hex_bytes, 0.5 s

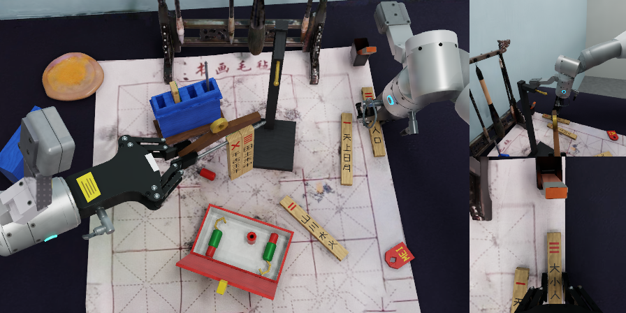R 236 795 431, -2 97 26, 100 0 7, 18. L -57 565 260, 84 23 49, 50 1 -87, 8. Camera 808, 0 91 41, 100 0 0

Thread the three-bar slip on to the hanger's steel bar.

8297C067A8278727E3FFF800800800800800800FFF
